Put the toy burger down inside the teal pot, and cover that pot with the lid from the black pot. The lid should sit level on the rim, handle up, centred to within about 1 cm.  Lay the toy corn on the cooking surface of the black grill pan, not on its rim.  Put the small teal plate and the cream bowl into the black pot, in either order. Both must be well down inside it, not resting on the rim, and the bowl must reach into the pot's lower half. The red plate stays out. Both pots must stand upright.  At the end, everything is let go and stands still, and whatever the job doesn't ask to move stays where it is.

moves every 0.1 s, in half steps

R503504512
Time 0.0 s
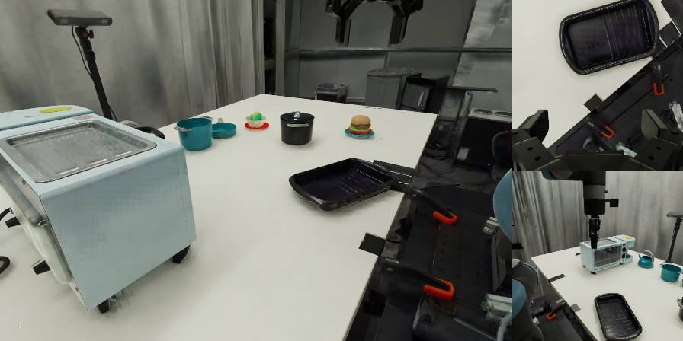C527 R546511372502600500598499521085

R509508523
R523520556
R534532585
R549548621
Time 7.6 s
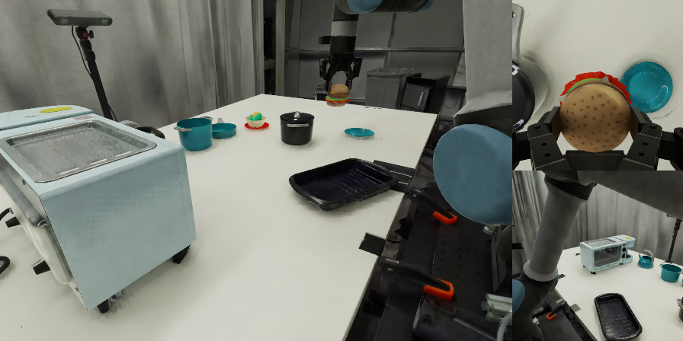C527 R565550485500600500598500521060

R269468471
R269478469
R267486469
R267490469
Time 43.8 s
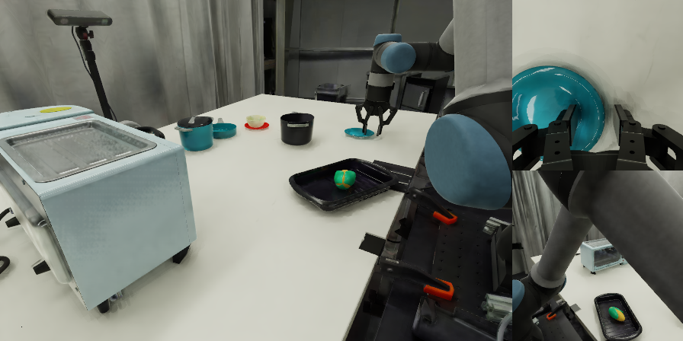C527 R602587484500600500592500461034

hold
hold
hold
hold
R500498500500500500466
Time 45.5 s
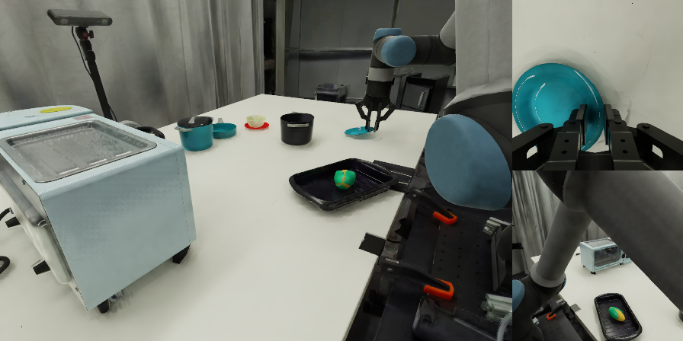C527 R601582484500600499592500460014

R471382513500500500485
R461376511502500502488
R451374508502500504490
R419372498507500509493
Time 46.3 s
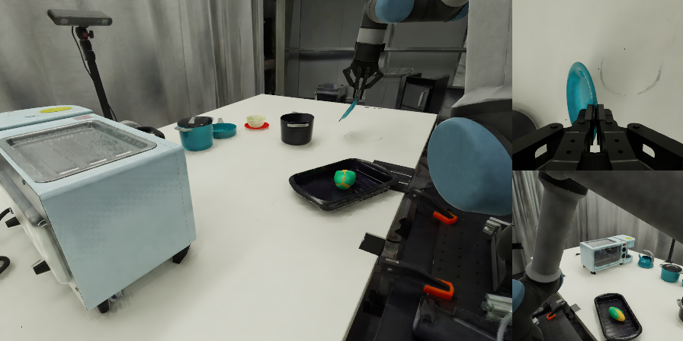C527 R582554483491600504591510460003

R327384466514500531497
R329410464511500527497
R331434464509500523497
R336462463508500515497
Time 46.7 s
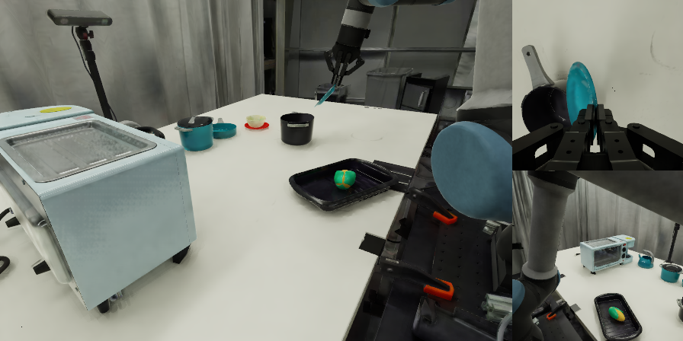C527 R562543479480598508589522461003

R343482464505500509497
R367500469503500506497
R390512475
R423518483
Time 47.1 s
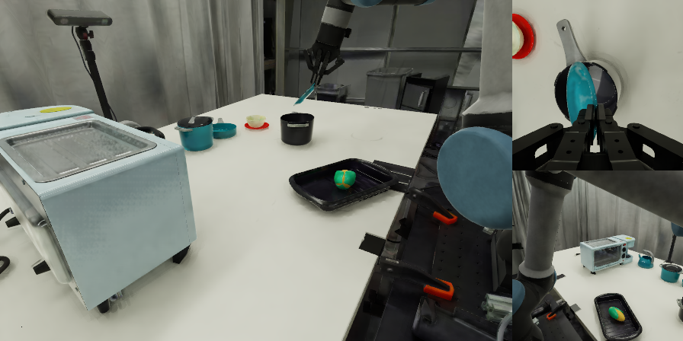C527 R546542475477597510589525461003

R448520488
R469516494
R481510496
R490506497
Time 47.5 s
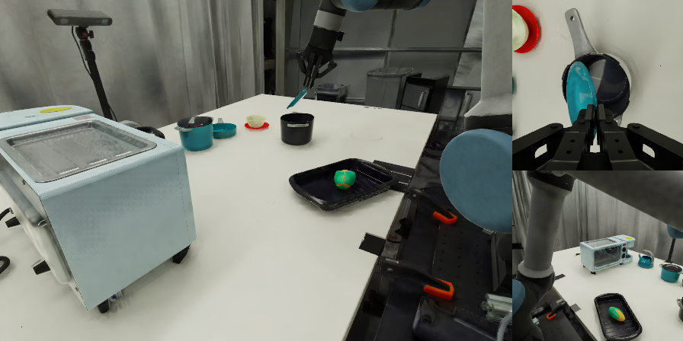C527 R541544474476597510589526461003

R494504499
R496502500
hold
hold
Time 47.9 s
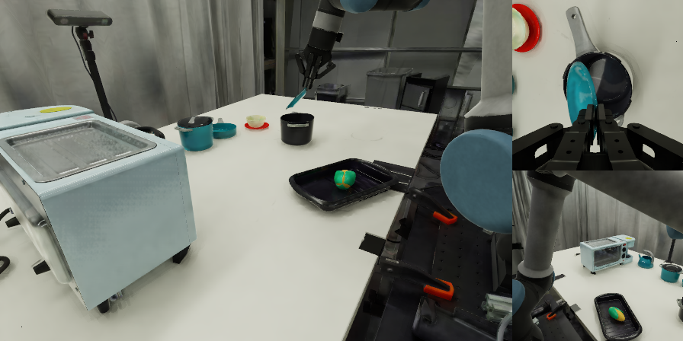C527 R540544474476597510589526461003

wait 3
R500510502
R500522502
R498556502
R498586500
R498610500
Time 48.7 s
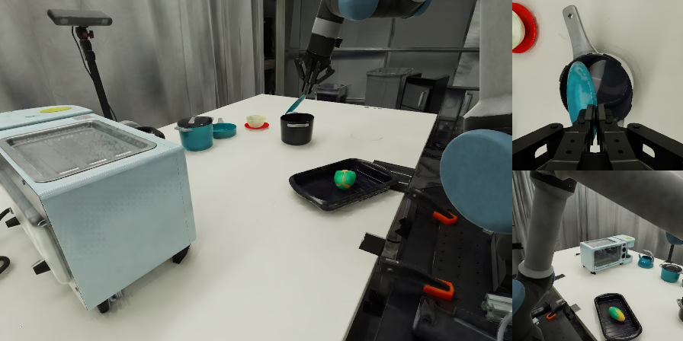C527 R540550474476597510589526462003

R498624498
R500614498
R500600498
R500576498
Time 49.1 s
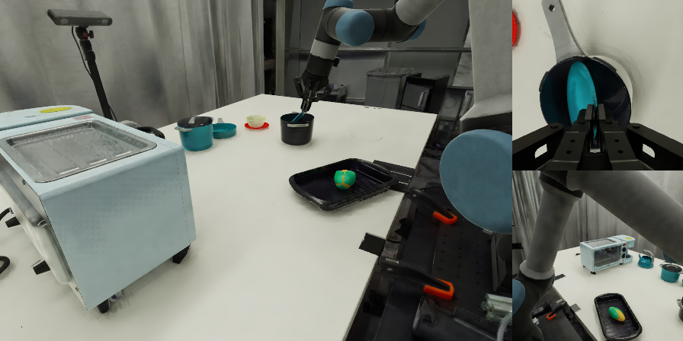C527 R540563474476597510589526462003

R500554498
R500534498
R500520498
R500512496
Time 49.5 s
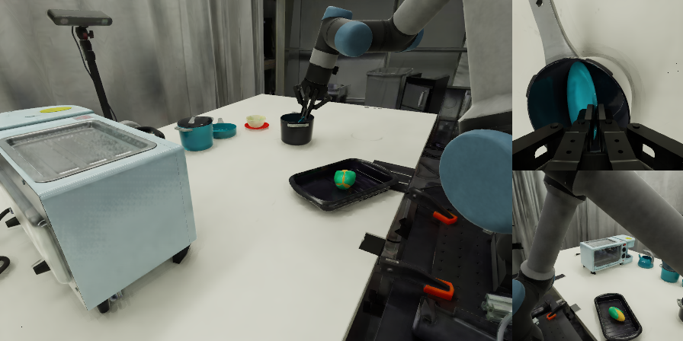C527 R540568474476597510589526462003

R500506496
R500504496
hold
hold
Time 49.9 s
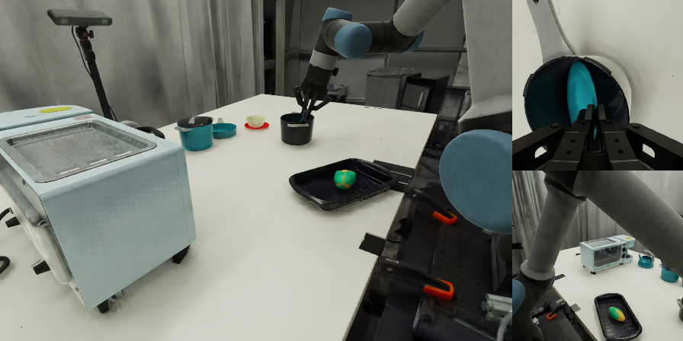C527 R540569474476597510589526461003

hold
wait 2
R496498502502500500523
R493498505502500500523
R493498505502500500523
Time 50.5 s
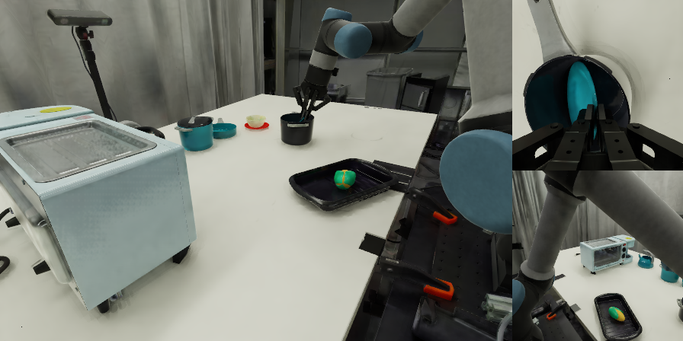C527 R540569474476597510589526462009

R495498505500500500523
R497498504500500500511
R498498504
R498498504
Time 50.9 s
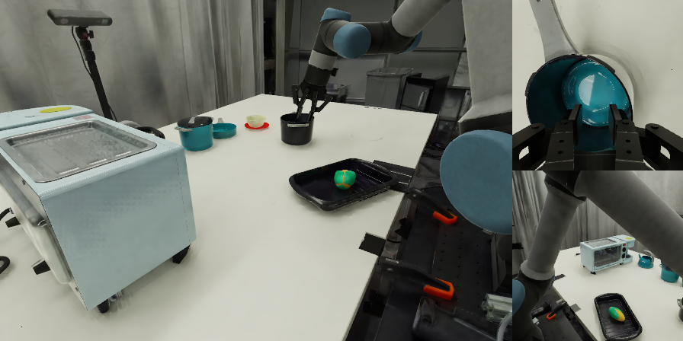C527 R539569474476597510589526461026

R498498504
R498498504
hold
hold
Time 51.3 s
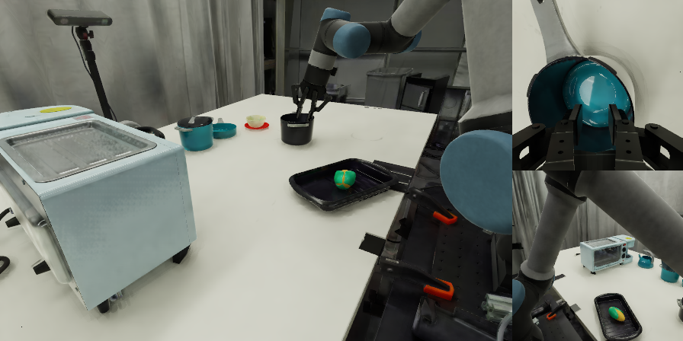C527 R539569474476597510589526462025

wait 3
R500488498
R500476498
R500446500
R498416502
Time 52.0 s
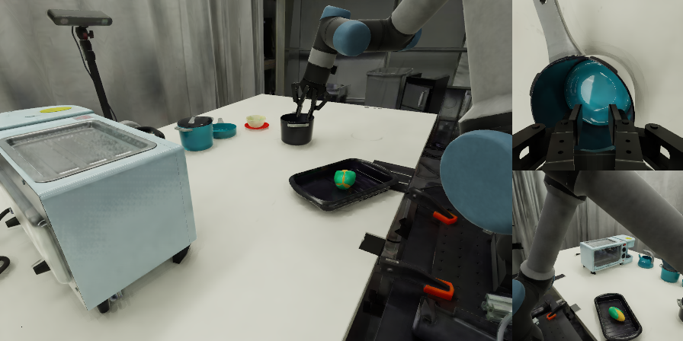C527 R539566474476597509589525461025

R488408518500500496500
R477408529499500492500
R455438558494498485500
R435466582491498477500
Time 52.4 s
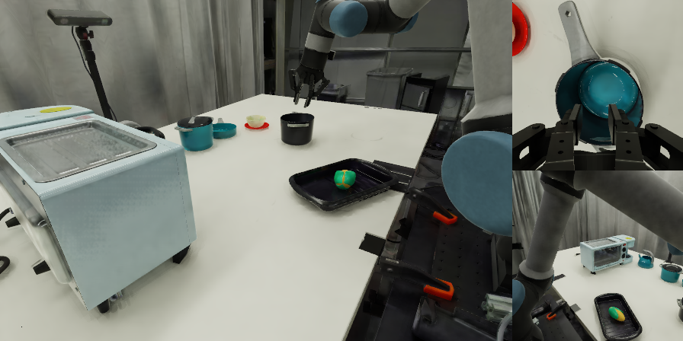C527 R536557478479597508589522461025

R413496611489500471500
R397520631486500465500
R386534642486500465500
R383542647488500469500
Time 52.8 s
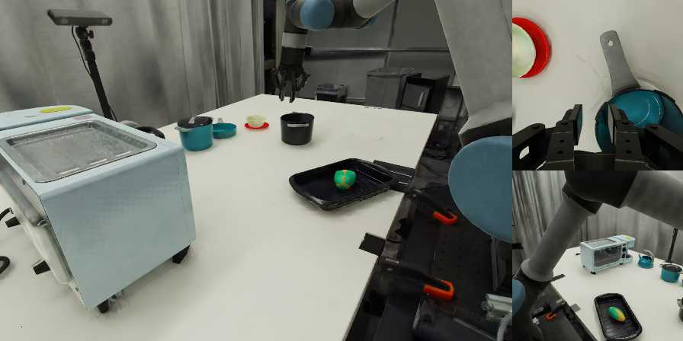C527 R525558493492600503592508461025

R389542634491500477500
R400540623494500487500
R419534598497500492500
R435528578
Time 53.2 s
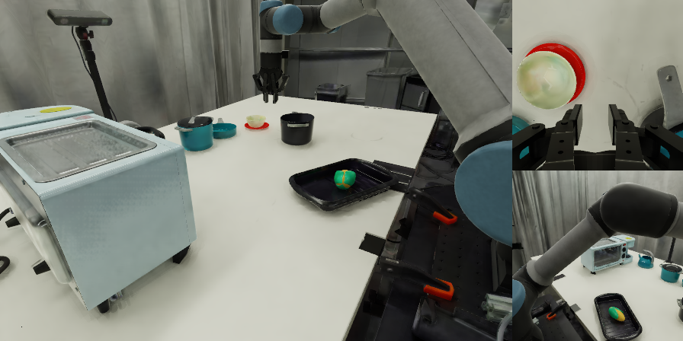C527 R513562508500600500592500461025

R454522554
R468516536
R480510520
R489506511
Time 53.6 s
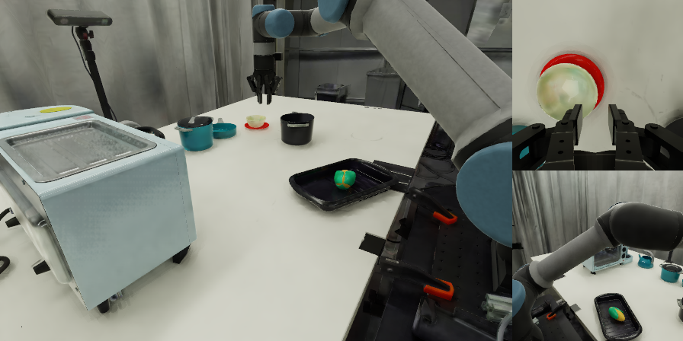C527 R508564513500600500592500461025

R495504507
R498502502
hold
hold
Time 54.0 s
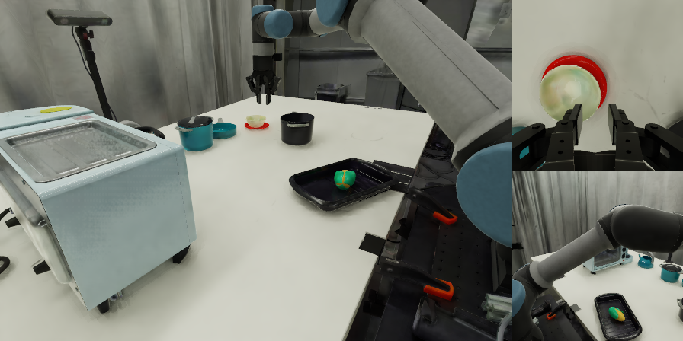C527 R507565514500600500592500461025

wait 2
R502514500
R502530500
R502562500
R502594500
R502602500
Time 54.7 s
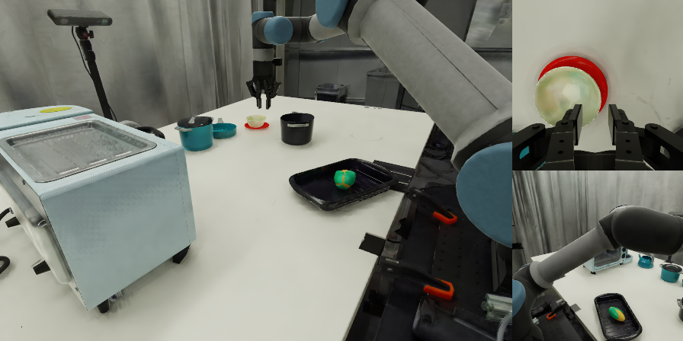C527 R507570514500600500592500461025

R502602498
R502582498
R502562498
R502540498
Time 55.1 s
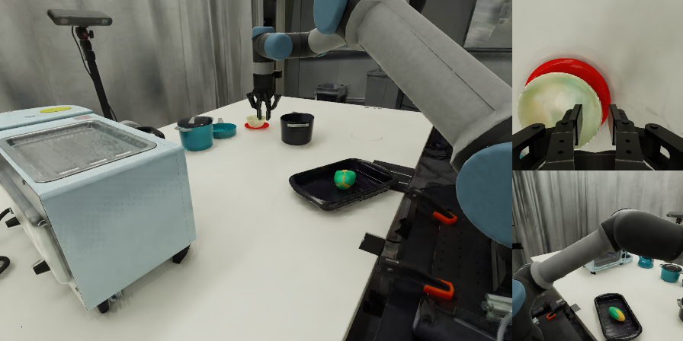C527 R508580514500600500592500461025

R502524500
R502514500
R502510500
R502506500
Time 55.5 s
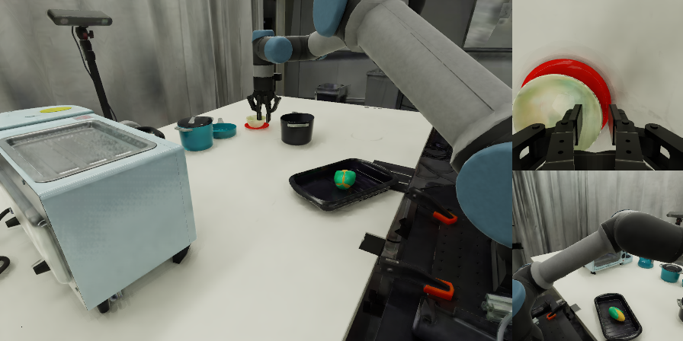C527 R508582514500600500592500461025

R502506500
R502504500
hold
hold
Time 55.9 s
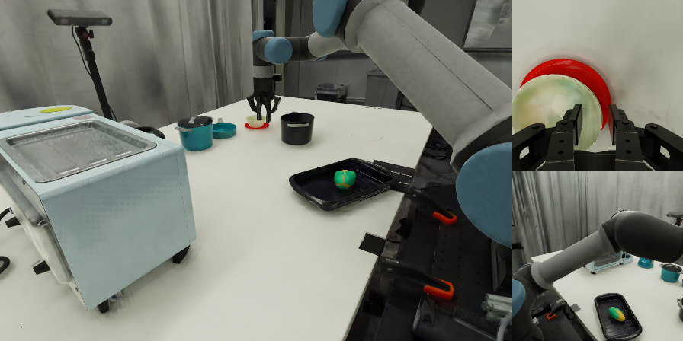C527 R508583514500600500592500461025

hold
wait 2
R500498500500500500475
R500498500500500500475
R500498500500500500475
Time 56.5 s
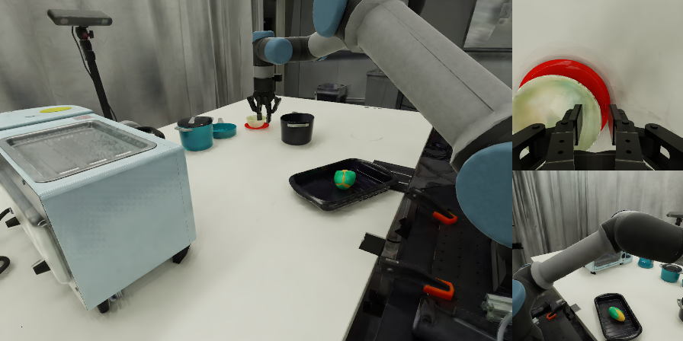C527 R508583514500600500592500461019

hold
R500498500500500500488
R500500500500500500489
R500500500500500500489
R500500500500500500489
R500486500
R500474500
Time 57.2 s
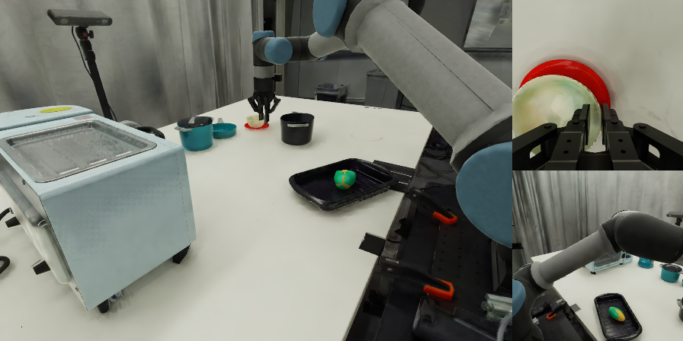C527 R508583514500600500592500461011

R502438498
R502404496
R512366484500500500491
R521338471500500500494
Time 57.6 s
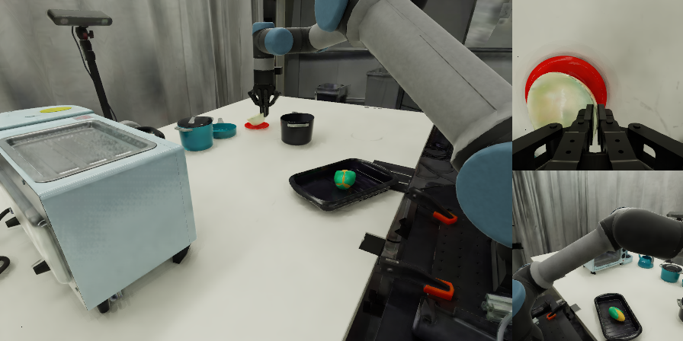C527 R508574513500600499592499461004

R542334447
R559340422
R584368393
R603396369
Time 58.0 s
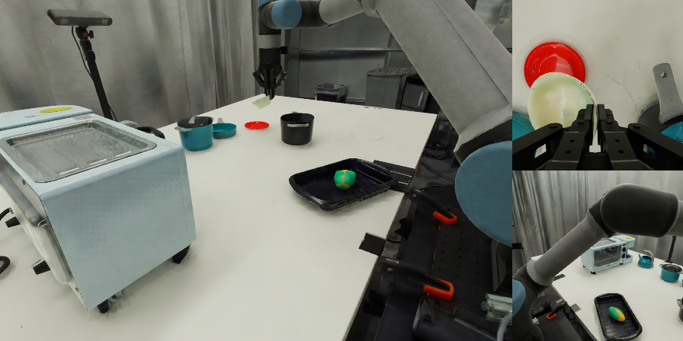C527 R515557505500600499592499461004

R615430353
R622456342
R615478351
R604494363
